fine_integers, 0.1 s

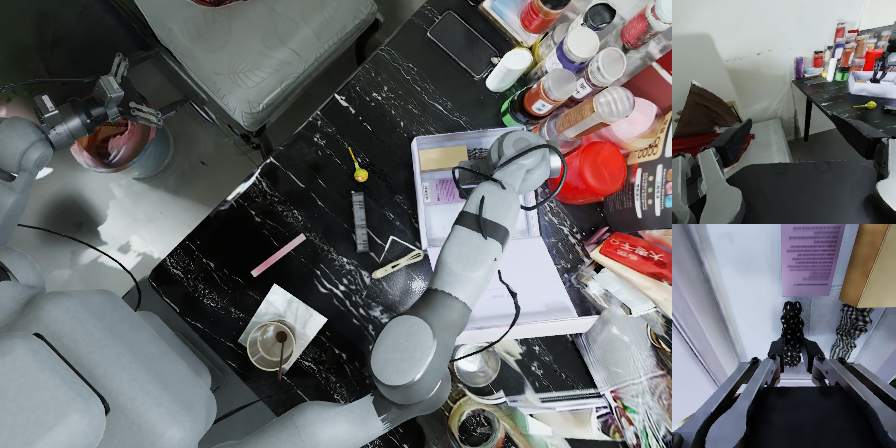R 707 -229 25, 14 -10 -99, 64 77 1, 24. L 417 349 150, 94 -22 -28, -23 -97 -1, 100. Camera 355 -130 1197, 7 7 -100, 70 -71 0
70704,-22894,2544,10126,27975,-769,2393,41721,34862,14985,23988,-2888,18001,10040

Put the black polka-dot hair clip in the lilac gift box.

70714,-22893,2512,10127,27976,-771,420,41722,34862,14985,23988,-2888,18001,10040
